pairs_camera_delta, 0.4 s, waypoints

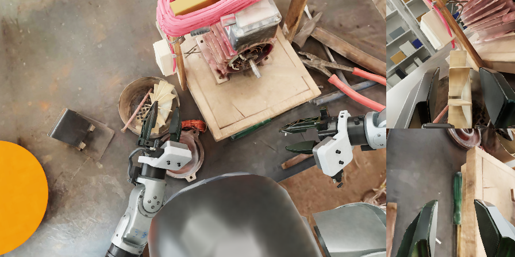R 176 18 589, -79 13 60, -40 -85 -34, 33. L -50 -36 606, 20 -97 15, 83 25 50, 40. Camera 670, 0 -19 -98

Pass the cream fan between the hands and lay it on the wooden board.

R: position x=+0 y=+0 z=+0 rotation rx=+0.6 ry=-0.1 rz=+0.1 grip=+1 | L: position x=+0 y=-1 z=-1 rotation rx=+0.3 ry=+0.5 rz=-0.2 grip=-40
